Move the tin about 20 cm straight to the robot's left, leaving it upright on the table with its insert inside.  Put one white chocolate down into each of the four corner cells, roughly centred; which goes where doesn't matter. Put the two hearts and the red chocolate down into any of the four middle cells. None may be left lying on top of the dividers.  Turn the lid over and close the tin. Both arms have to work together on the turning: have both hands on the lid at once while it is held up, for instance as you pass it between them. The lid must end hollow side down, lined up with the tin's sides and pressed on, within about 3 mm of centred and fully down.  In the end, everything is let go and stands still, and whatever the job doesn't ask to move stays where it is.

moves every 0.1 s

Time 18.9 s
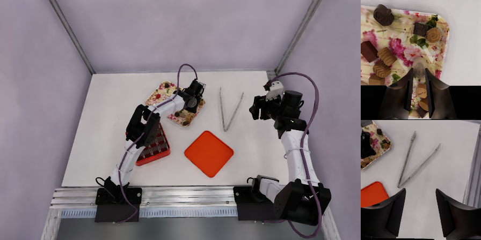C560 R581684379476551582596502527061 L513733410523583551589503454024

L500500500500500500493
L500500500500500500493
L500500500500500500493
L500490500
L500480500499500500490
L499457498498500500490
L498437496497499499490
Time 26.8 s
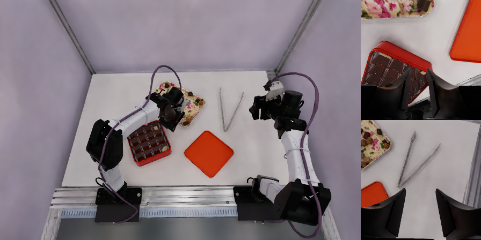C560 R581684379476551582596502527061 L487712369520595522579497439034

L535516570508530495505
L538513572510531493500
L535519567510530493500
L530527559509528494500
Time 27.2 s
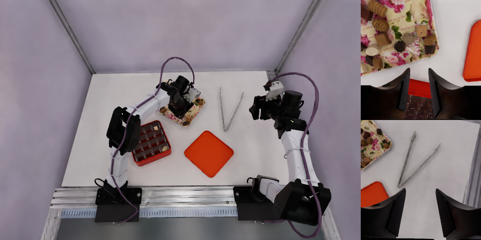C560 R581684379476551582596502527061 L497718391530592524561500421038

L523528543506523495500
L518523532505519495500
L512511519503513496500
L509501512503508496500
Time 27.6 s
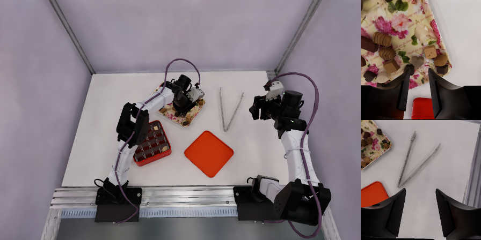C560 R581684379476551582596502527061 L501726399535591522548502413038

L507496508502505496500
L505497505501504497500
L504498504500503497500
L504499504500502497500
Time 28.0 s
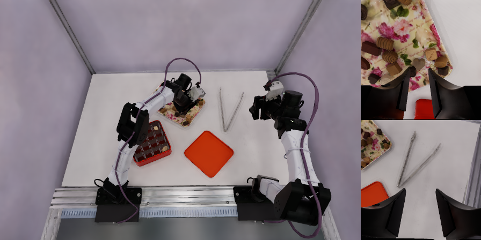C560 R581684379476551582596502527061 L502725400537590522546503411038

L502500502
L501503501
L500503500
L501502500
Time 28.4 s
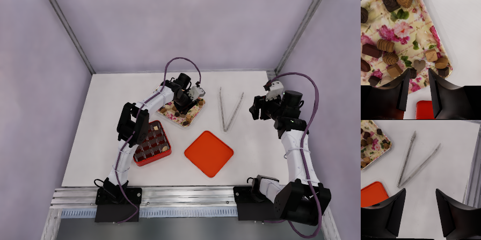C560 R581684379476551582596502527061 L502725401539590521545501411038

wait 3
L499505500500500501500
L498510500499500502500
L498514500
L498514499
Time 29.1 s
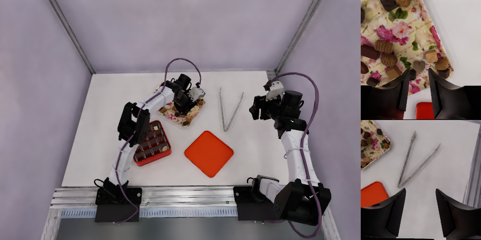C560 R581684379476551582596502527061 L502728401538590520545501411038

L498512499499500502500
L497511499
L496513498498500503500
L496516498498500503500
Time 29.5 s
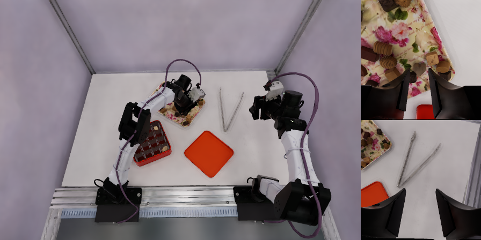C560 R581684379476551582596502527061 L503729401538590520545501411038

L495517497498500504500
L496512498498500503500
L496507499
L496504499
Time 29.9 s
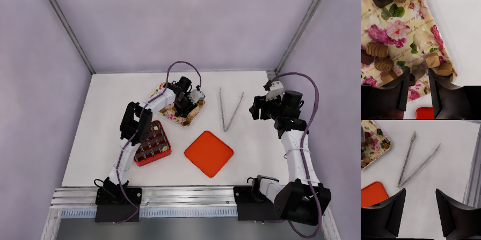C560 R581684379476551582596502527061 L502733400537591518544499410038

L497502500
L497502500
L497502500
L497502499
L497502499
L497502499
L497502499
L497502499
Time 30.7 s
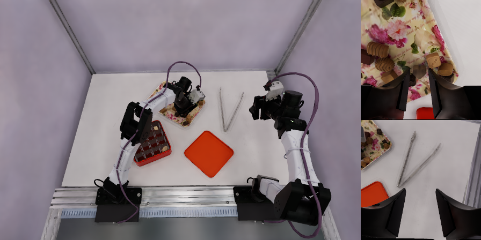C560 R581684379476551582596502527061 L502733401536591518545500410038

L498502498
L498501498
L499501498
L499501498
hold
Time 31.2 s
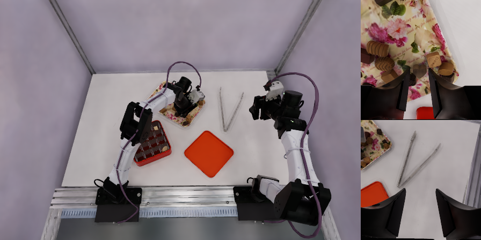C560 R581684379476551582596502527061 L502733401536592518545500411038

hold
L500501499500500500479
L500501499500500500479
L500501499500500500484
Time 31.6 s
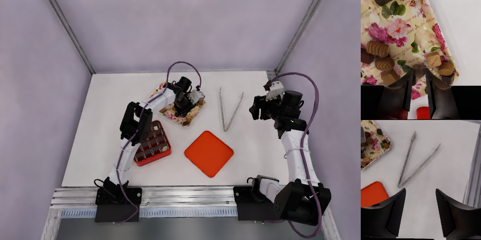C560 R581684379476551582596502527061 L502733401536592518545500411026

L500501499500499500491
L499501499500499500491
L500501499500500500491
L500492499
L500484499500499500490
L499465499500498500490
L499445499500497499490
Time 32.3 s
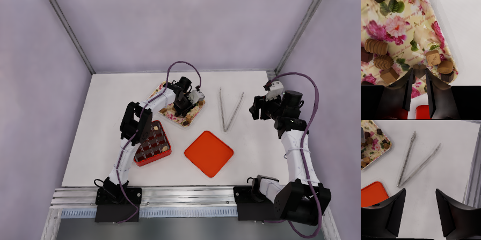C560 R581684379476551582596502527061 L501731400534592517545499411026

L490432488502492497490
L481428477504486495490
L465445456503480495490
L458458450506476494490
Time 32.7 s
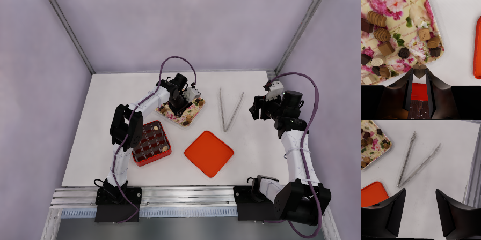C560 R581684379476551582596502527061 L493719389532593519554498416026

L457475451508474493490
L460485457510473493490
L463489462511472492490
L464490464512472492490
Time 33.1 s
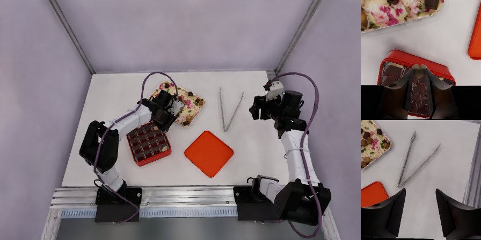C560 R581684379476551582596502527061 L477718369527592527572499430026

L466488467512473492490
L468488470511474492490
L476489481510479493490
L482491487508483494490
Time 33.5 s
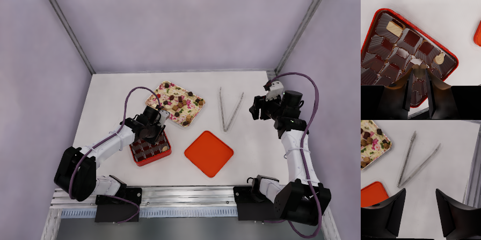C560 R581684379476551582596502527061 L466718355524589539585500447026

L492492498506488495490
L498493504505492496490
L502492508504495497490
L503492508504496497490
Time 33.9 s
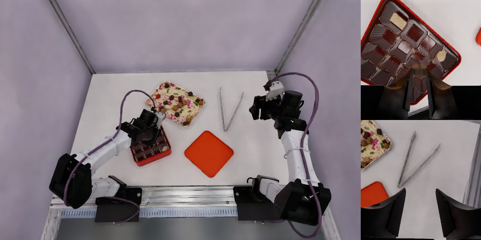C560 R581684379476551582596502527061 L464718354523588541588500452026

L503492507504497497490
L503493507504497497490
L503493507504498498490
L502494505503499498490
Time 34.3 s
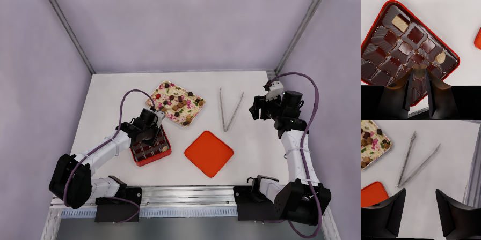C560 R581684379476551582596502527061 L464717355523587544589499454026

L501495503
L501497502
L501498501
hold
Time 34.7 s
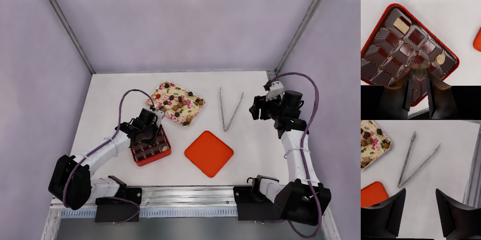C560 R581684379476551582596502527061 L465716356524586545589499455026

hold
L500504501499500501490
L500510501497500502490
L500514501496500504490
L499518500495500504490
L499518500495500504490
L499514501496500503490
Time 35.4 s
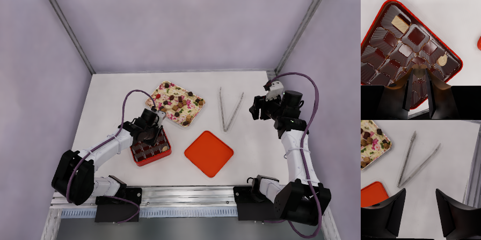C560 R581684379476551582596502527061 L465720356522588542589500455026

L499513500496500503490
L499514500496500504490
L498514500496500504490
L499513500496500504490
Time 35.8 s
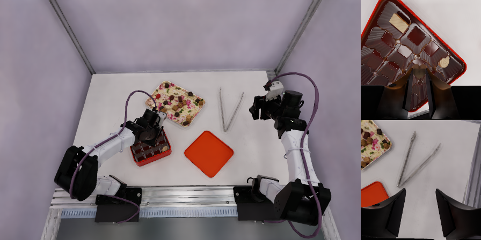C560 R581684379476551582596502527061 L464723356520590539589500455026

L499509500497501503490
L499506500
L500503501
L500503501
L500503501
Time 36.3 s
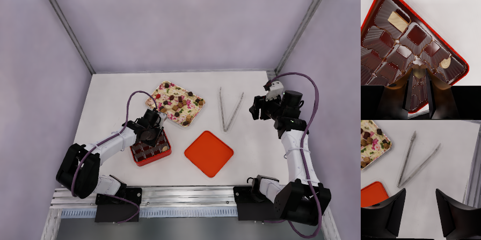C560 R581684379476551582596502527061 L464724356518591538589501455026

L500502501
hold
L501498502
L501498502
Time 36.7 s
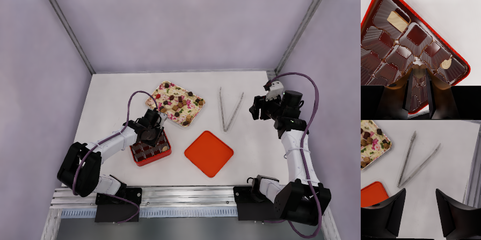C560 R581684379476551582596502527061 L464725356518591537589501455026

hold
hold
hold
hold
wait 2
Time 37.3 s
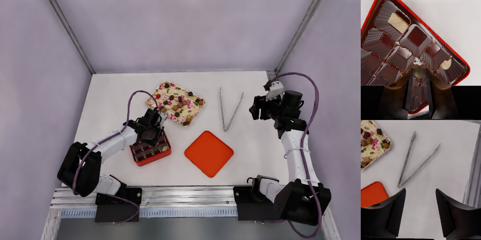C560 R581684379476551582596502527061 L464725356518591538589501454026

L500500499500500500514
L500500499500500500505
L499500499
L499501499
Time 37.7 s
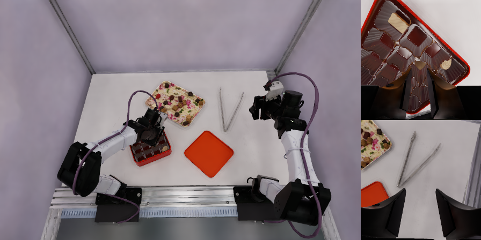C560 R581684379476551582596502527061 L464725356518591538589501454031

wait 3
L500492498503500498500
L500483498505500497500
L499470499509500495500
L498460498511499493500
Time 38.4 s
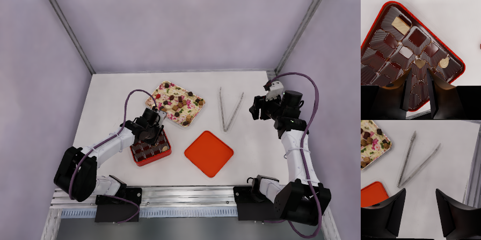C560 R581684379476551582596502527061 L465719357521588543589501454031

L498459508509500495500
L498460519505501497500
L500476543502502499500
L499492561501503499500
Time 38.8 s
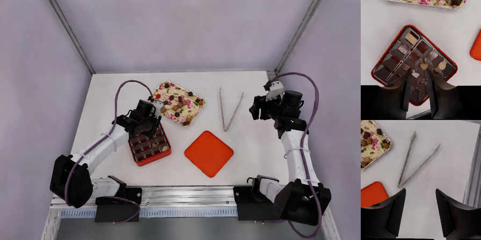C560 R581684379476551582596502527061 L464707366523583551590502456031

L500508569499504500500
L503512573500506498500
L508505578504507496500
L509499582506507495500
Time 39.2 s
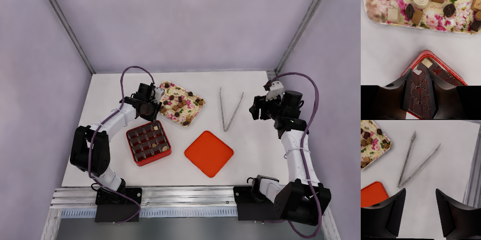C560 R581684379476551582596502527061 L462713387522585547589502454031

L509499582506507495500
L508501581505506496500
L506507578504506496500
L505512574503506497500
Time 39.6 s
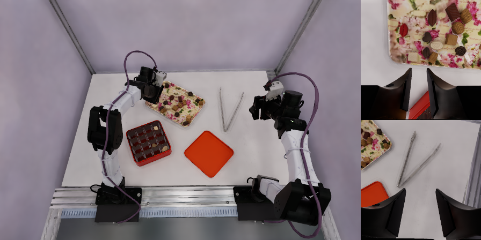C560 R581684379476551582596502527061 L464714414526582551587503451031

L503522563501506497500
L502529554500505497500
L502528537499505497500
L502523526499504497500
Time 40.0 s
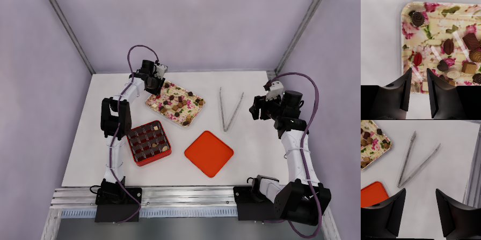C560 R581684379476551582596502527061 L464723432527581552586503449031

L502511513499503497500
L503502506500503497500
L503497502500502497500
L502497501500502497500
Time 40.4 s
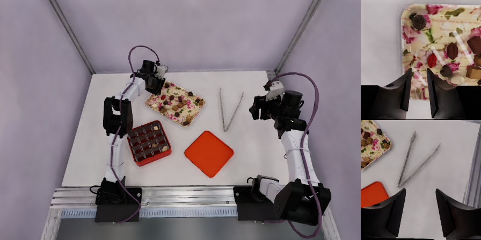C560 R581684379476551582596502527061 L464725434528581551585503448031

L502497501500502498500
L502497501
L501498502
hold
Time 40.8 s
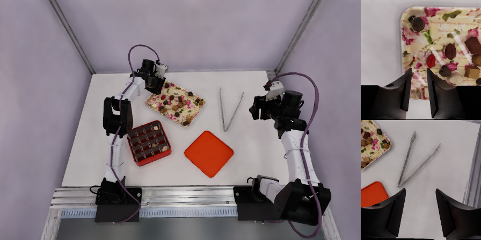C560 R581684379476551582596502527061 L465724435530580551585502447031

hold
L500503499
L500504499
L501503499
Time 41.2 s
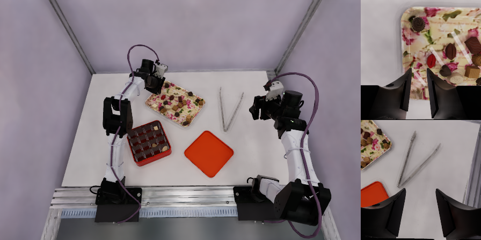C560 R581684379476551582596502527061 L465724435531581551584501447031

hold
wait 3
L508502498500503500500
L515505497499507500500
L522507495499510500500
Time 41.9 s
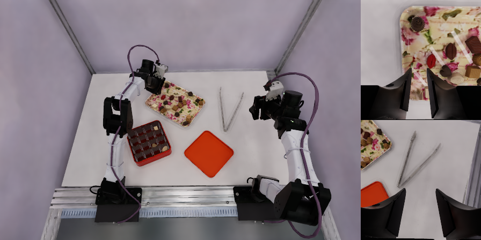C560 R581684379476551582596502527061 L465725435531581550584501445031

L525509494499512500500
L523507493499510500500
L517502495499507500500
L509498498500504500500
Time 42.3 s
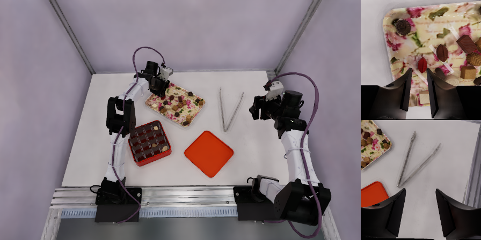C560 R581684379476551582596502527061 L470728433535582546579501438031

L504496500
L503498499
L503498499
L503498500
